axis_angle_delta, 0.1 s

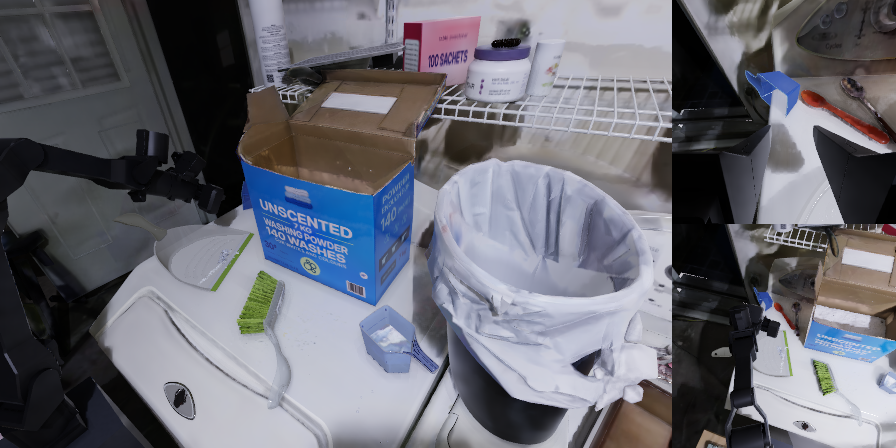R 479 204 93, 80 8 -59, 4 -100 -8, 38. Camera 106 -514 487, 63 54 -57, 61 -79 -7

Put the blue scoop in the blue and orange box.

position: 2.9 1.0 -1.5; rotation: 0.36 0.19 -0.91 9.8; gripper: 3.8
